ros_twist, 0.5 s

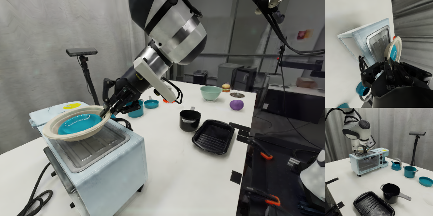R 609 303 257, 40 66 -64, 33 55 77, 12. Camera 287 492 443, 49 -74 -45, -84 -54 -3

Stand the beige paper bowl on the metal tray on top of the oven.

twist: {linear: {x: 0.002, y: 0.001, z: -0.030}, angular: {x: -0.05, y: 0.04, z: 0.00}}
gripper: {position: 0.012}
